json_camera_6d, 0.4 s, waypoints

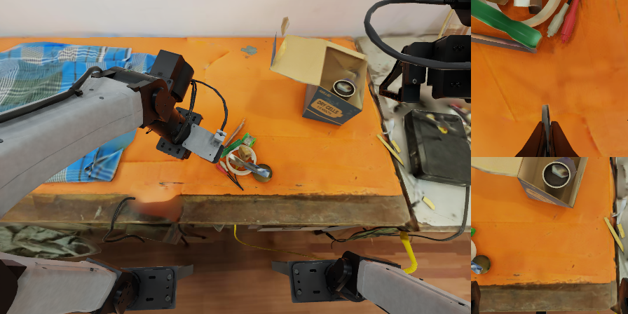R 272 -102 321, -2 -7 100, 100 1 2, 98. L -102 -31 534, 18 25 95, -40 90 -16, 6. Camera 567, 2 -41 -91
{"right": {"position": [0.272, -0.102, 0.321], "rotation": [0.009, -0.998, -0.065, 1.000, 0.008, 0.020], "gripper": 0.098}, "left": {"position": [-0.102, -0.031, 0.534], "rotation": [0.900, 0.346, -0.263, -0.395, 0.904, -0.161], "gripper": 0.006}}

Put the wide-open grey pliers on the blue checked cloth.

{"right": {"position": [0.232, -0.086, 0.357], "rotation": [-0.205, -0.979, 0.016, 0.977, -0.203, 0.067], "gripper": 0.097}, "left": {"position": [-0.162, -0.053, 0.533], "rotation": [0.974, 0.034, -0.224, -0.088, 0.967, -0.237], "gripper": 0.000}}
